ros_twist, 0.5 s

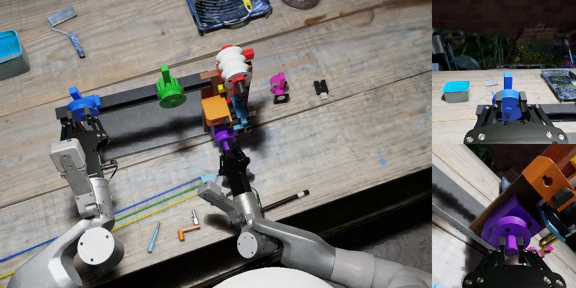R 482 -119 107, 100 -5 -2, -3 -71 70, 16. L 525 172 384, 100 -4 1, -4 -100 1, 24. Camera 119 34 1067, 37 -12 -92, -31 -95 0

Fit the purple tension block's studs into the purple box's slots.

right_twist: {linear: {x: 0.008, y: -0.003, z: 0.002}, angular: {x: -0.01, y: 0.00, z: 0.01}}
right_gripper: {position: 0.000}
left_twist: {linear: {x: 0.000, y: 0.000, z: 0.000}, angular: {x: 0.00, y: 0.00, z: 0.00}}
left_gripper: {position: 0.024}
